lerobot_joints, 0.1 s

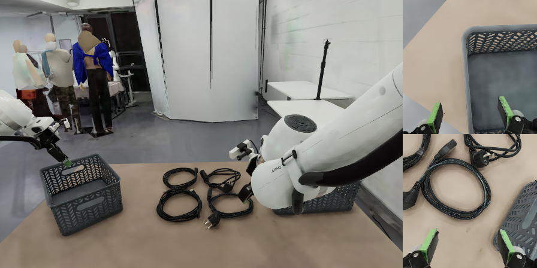R joints 18 -17 4 -157 1 170 -16, 472 -224 101, 46 17 -87, 59 -79 16, 81. L joints -13 22 34 -99 -45 117 89, 674 502 127, 24 -40 -88, -77 -64 8, 80. Camera -151 -78 554, 93 2 -36, 1 -100 -3
{"right_j1.pos": 18.2, "right_j2.pos": -16.6, "right_j3.pos": 4.1, "right_j4.pos": -157.2, "right_j5.pos": 1.5, "right_j6.pos": 169.9, "right_j7.pos": -16.1, "right_grip.pos": 100, "left_j1.pos": -13.1, "left_j2.pos": 21.9, "left_j3.pos": 34.3, "left_j4.pos": -98.9, "left_j5.pos": -44.6, "left_j6.pos": 116.8, "left_j7.pos": 89.5, "left_grip.pos": 99}

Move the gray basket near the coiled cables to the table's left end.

{"right_j1.pos": 18.2, "right_j2.pos": -16.6, "right_j3.pos": 4.1, "right_j4.pos": -157.2, "right_j5.pos": 1.5, "right_j6.pos": 169.9, "right_j7.pos": -16.1, "right_grip.pos": 100, "left_j1.pos": -12.9, "left_j2.pos": 21.9, "left_j3.pos": 34.1, "left_j4.pos": -99.3, "left_j5.pos": -45.1, "left_j6.pos": 117.4, "left_j7.pos": 90.1, "left_grip.pos": 99}
